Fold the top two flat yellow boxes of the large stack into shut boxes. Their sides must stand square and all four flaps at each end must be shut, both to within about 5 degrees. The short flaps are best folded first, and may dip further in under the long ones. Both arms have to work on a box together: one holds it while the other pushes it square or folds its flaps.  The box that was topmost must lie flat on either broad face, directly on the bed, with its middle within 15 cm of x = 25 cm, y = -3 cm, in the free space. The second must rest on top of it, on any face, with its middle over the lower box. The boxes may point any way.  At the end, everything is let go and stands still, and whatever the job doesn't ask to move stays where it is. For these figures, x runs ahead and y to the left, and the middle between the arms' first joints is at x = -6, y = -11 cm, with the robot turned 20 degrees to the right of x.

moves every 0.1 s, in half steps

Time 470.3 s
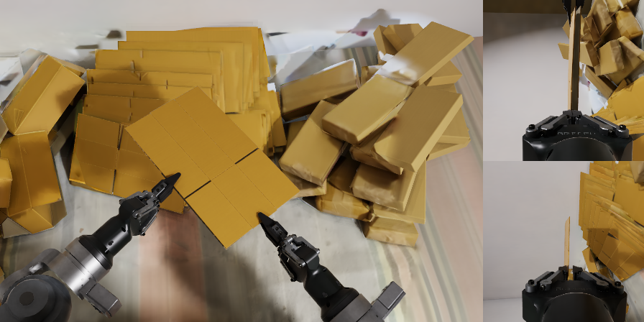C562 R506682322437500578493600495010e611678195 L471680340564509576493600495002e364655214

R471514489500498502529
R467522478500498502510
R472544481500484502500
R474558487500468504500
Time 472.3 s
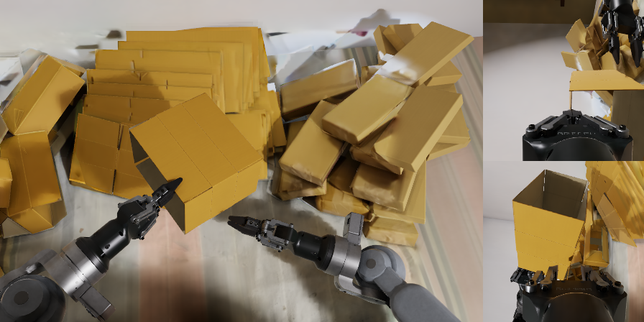C562 R492707329405488529492599513039e606683235 L472679338569506572495600496002e363654213

R534486446532496500500e537464492 L502496482502512496500
R536488448534494496500 L500500484500512496500
R535484454534494496500 L502500484500512496500
R536480462532494496500 L500498484502510496500
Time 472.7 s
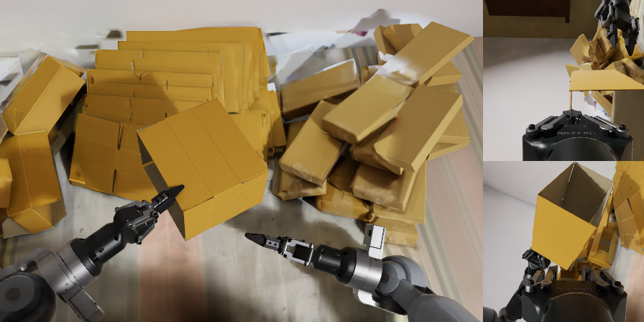C562 R501704320404483524493592539039e612677233 L473677334576503565498600498002e362651213

R536478464532494496500 L502498484502510496500
R537476468534494496500 L502500484502512498500
R535476472534494494500 L502498482502512498500
R535476476534494494500 L500498484502512498500
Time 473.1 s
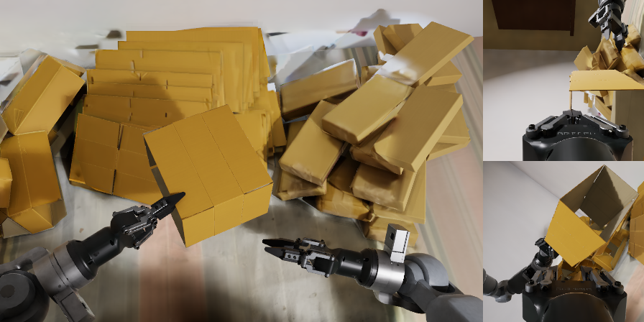C562 R510699314403481515494577563039e616672231 L474676329582499557502600499002e361649213

R535474476533494492500 L502498482502512496500
R533474476531494492500 L502500484502512496500
R531470476533494492500 L502500484502512498500
R528472479533494490500 L502500484502512498500
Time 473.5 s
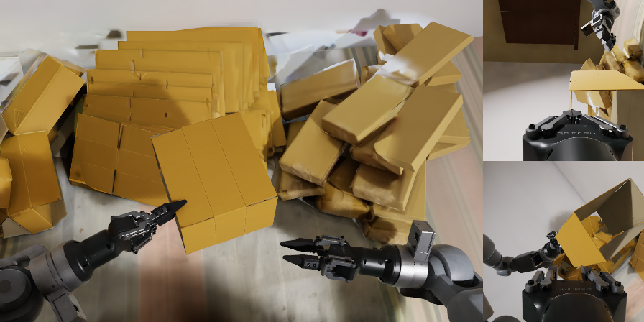C562 R517694310401485507497559581039e620667230 L476675325587496549505600500002e360648215

R526470481531492488500 L504498481502512496500
R526468481531492488500 L504500481502512496500
R522468483533492488500 L504498483502512498500
R518472486531492488500 L502498484502510498500
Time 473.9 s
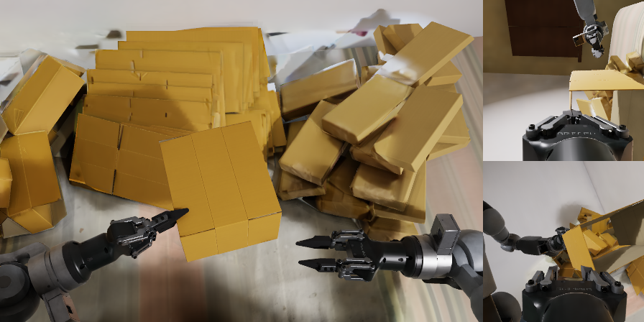C562 R522689308400492501497541591039e623662229 L477674322590493542508600501002e360647217

R509480489517494494500 L501498492502506498500e487478526
R505482491517494492500 L501500492500508498500e484472534
R505484489523494487500 L502500486500510498500
R503480494519496492500 L499500490500506498500
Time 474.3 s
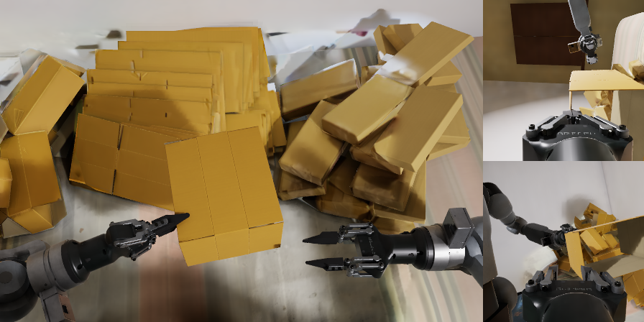C562 R525685307400499496496524597039e625659229 L477673319593490536510599501002e357643222

R497484492517494492500 L501500490502506498500e491480525
R493488491521492488500 L505500487502508498500e488474536
R493484495519494490500 L503504488500508500500
R491488493517494490500 L501502488500508498500
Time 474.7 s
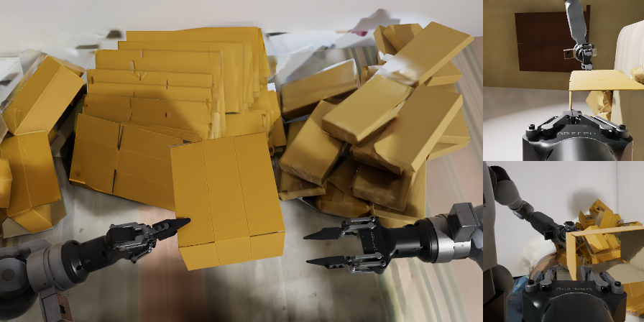C562 R525682307400506494494512599039e626656229 L478673316594488531512599502002e356640226

R487492489519494488500e509476505 L503500488502508498500
R485488492519494488500e509474507 L503500490502508498500e490474537
R489496489509496493500 L501500494e492474531
R493500491 L500504500
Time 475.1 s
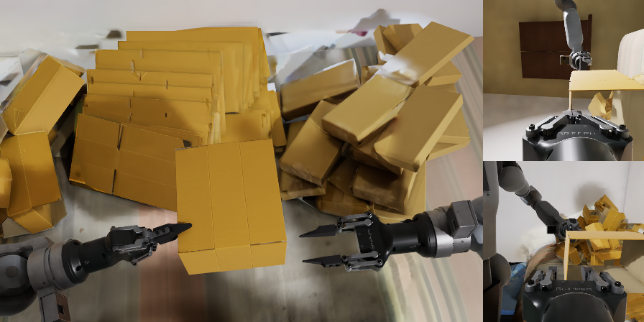C562 R523681307401514492492500600039e627653230 L479672314596486526514599502002e355637232

R497506492
R497504492
R497504492
R497504492
R500502496
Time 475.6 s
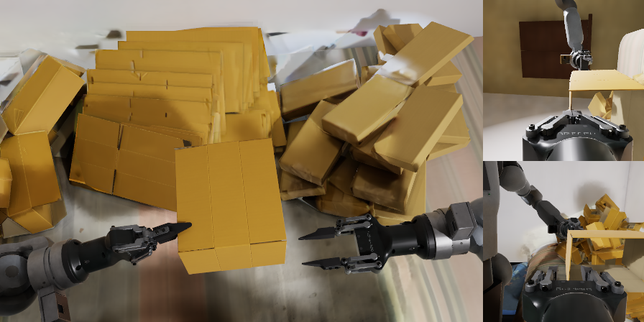C562 R523681306401514492492500600039e627653230 L479672314596486526514599502002e355637232

hold
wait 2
R472508499495498509500
R442518501490494517500
R448518500490494515500
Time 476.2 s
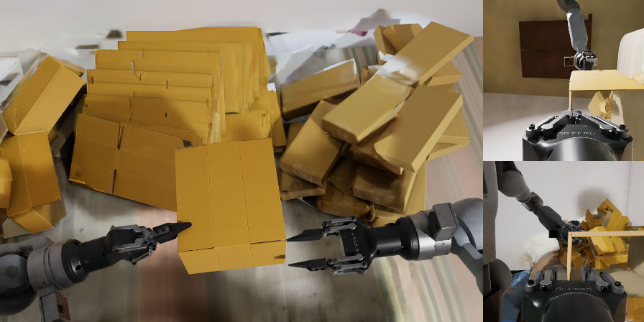C562 R517683306401508490490503599039e625657233 L479672314596486526514599502002e355637232

R451510498495498507491
R451504498500502502491
R447500490500498500493
R455500491
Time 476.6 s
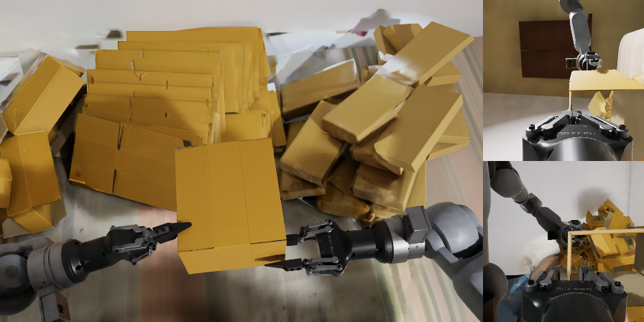C562 R507684305401506489489505599030e622660236 L479672314596486526514599502002e355637232

R465498496
R473498495500500502486
R477500497500500502486
R479502496500500500490
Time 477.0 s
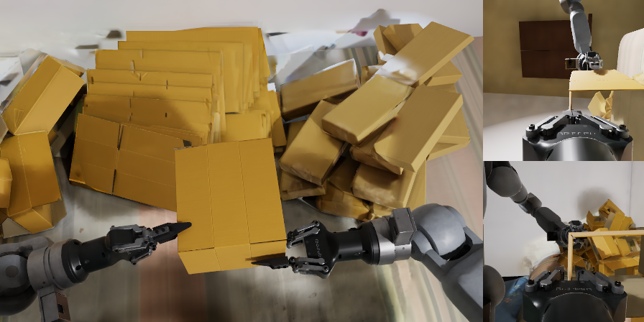C562 R502684304401506489490505599017e621662238 L479672314596486526514599502002e355637232

R480500498
R481498496
R481500496
R484500498
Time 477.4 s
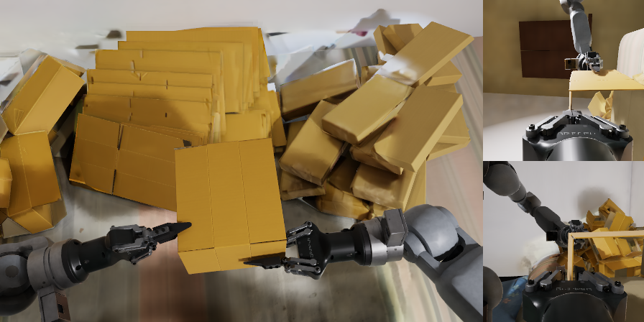C562 R499685304401506489490505599016e621662238 L479672314596486526514599502002e355637232

R488500499500498502484
R494500499500498502484
R498500500500500500492
hold
